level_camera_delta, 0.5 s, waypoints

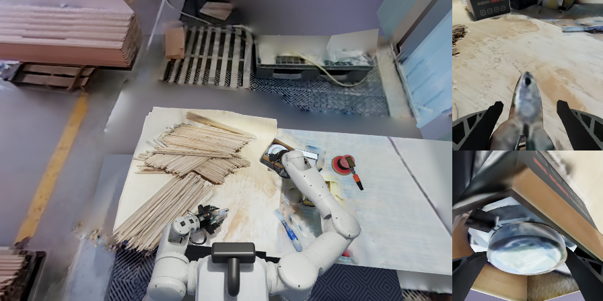R 283 1202 530, -9 83 55, -99 1 -17, 82. L -37 1214 207, 69 63 36, 46 0 -89, 62. Camera 1297, -1 91 42, 100 1 0

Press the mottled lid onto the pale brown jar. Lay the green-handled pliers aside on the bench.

R500500500500500500459 L501500500500500500459
